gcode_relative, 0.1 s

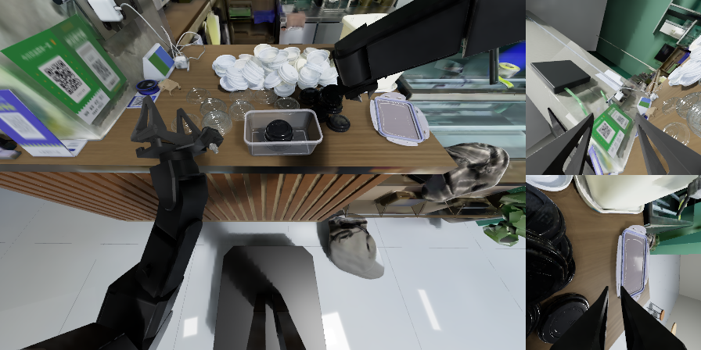R 641 -276 72, 18 -65 -74, -18 -76 62, 17. L 471 214 157, 85 23 46, 52 -38 -77, 60. Base. Camera 219 27 338, 50 1 -87, 0 -100 -1

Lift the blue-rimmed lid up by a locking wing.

T1 G91 G1 X0.2 Y-2.5 Z-2.8 A-0.3 B0.0 C-0.3 S18.0
T2 G91 G1 X0.0 Y0.0 Z0.0 A0.0 B0.0 C0.0 S60.0
